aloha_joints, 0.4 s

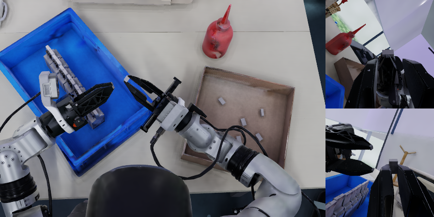R joints -42 -46 59 -1 24 -38 -11, 299 11 181, 47 79 39, 70 -60 39, 8. L joints -18 13 26 -18 -89 70 -12, 286 53 180, 52 -83 21, -55 -13 83, 29. Camera -1 0 861, 34 -6 -94, -1 -100 6
[-0.319, 0.227, 0.455, -0.313, -1.548, 1.219, -0.214, 0.36, -0.741, -0.809, 1.030, -0.022, 0.412, -0.665, -0.196, 0.09]

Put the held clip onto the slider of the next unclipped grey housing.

[-0.375, 0.204, 0.422, -0.279, -1.547, 1.207, -0.179, 0.37, -0.767, -0.780, 1.027, -0.027, 0.423, -0.630, -0.198, 0.00]
